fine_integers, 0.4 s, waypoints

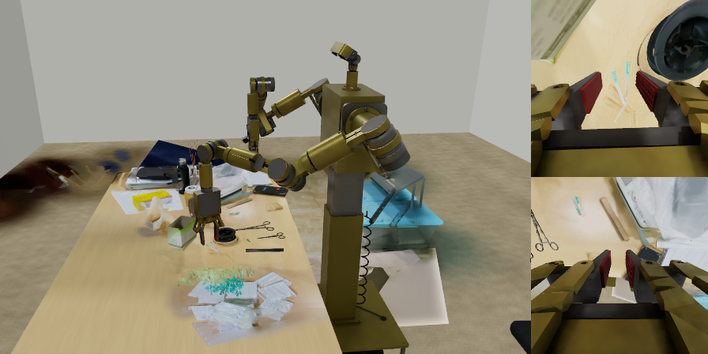R 361 -248 198, 0 0 -100, 8 -100 0, 21. L 567 168 27, -1 -1 -100, -92 -39 1, 47. Camera 527 1774 862, -10 -93 -34, -99 11 0
36105,-24783,19797,31380,1253,-68,2109,56716,16806,2665,26088,-17325,-36,4744

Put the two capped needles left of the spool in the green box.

36170,-24712,19830,31393,1217,-87,2386,56564,16947,2293,25736,-17825,-37,5400
